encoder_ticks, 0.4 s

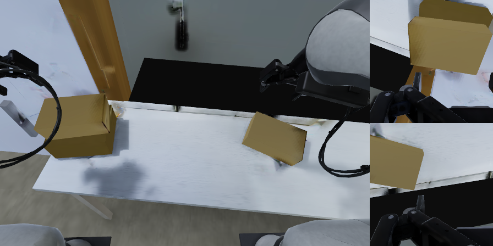R joints 1 -50 2 -156 8 123 11, 366 -271 364, 30 10 -95, 17 97 15, 87. L joints 3 -51 13 -155 0 123 1, 363 384 373, 34 -10 -93, -19 97 -17, 88. Camera -6 3 711, 61 -5 -79, -2 -100 4
2056,1475,2066,271,2134,3449,2170,87,2078,1466,2201,286,2053,3444,2060,88

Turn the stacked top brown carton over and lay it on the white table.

2081,1584,2116,331,2206,3436,2280,87,2082,1563,2241,341,2009,3411,2027,88
